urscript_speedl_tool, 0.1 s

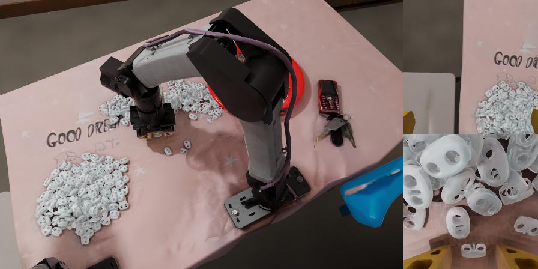R -113 688 371, 1 100 -2, 99 -1 15, 33. L -422 394 239, -21 87 44, 90 0 44, 94. Camera 699, 0 88 47, 100 0 0

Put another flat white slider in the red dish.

speedl(in_tool([-0.009, 0.010, 0.013, 0.00, 0.00, 0.00]), a=5) # right
rq_move(170) # right
speedl(in_tool([0.000, 0.000, 0.000, 0.00, 0.00, 0.00]), a=5) # left
rq_move(0) # left
